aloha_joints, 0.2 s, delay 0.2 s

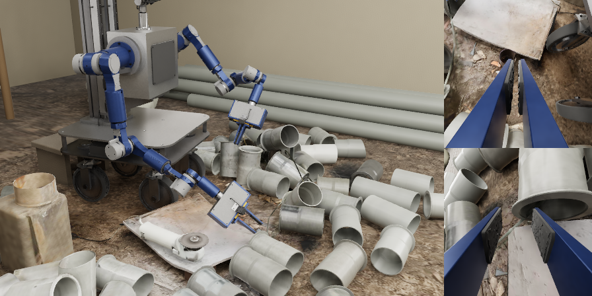R joints -86 90 103 -66 40 28 -5, 605 -312 123, 76 14 -63, -33 -75 -57, 34. L joints -128 -88 142 -81 -61 83 38, 411 38 317, -19 -56 -81, -98 8 18, 4. Camera 999 -1733 967, -33 88 -34, 94 35 0
[-2.240, -1.542, 2.478, -1.409, -1.061, 1.447, 0.655, 0.05, -1.498, 1.570, 1.805, -1.156, 0.691, 0.485, -0.084, 0.39]

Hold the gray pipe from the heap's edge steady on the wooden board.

[-2.240, -1.542, 2.478, -1.409, -1.061, 1.447, 0.655, 0.04, -1.601, 1.626, 1.873, -1.422, 0.567, 0.645, 0.002, 1.00]
